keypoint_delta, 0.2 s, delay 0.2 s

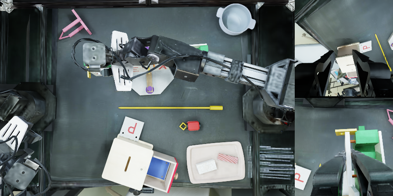R -139 599 106, -71 71 -7, -7 2 100, 7. L -315 571 -103, 20 97 -14, 54 1 84, 32. Camera 862, -1 100 4, 100 1 0

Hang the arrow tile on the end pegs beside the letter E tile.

R499501507500501510501500497 L500500500498500496502500504
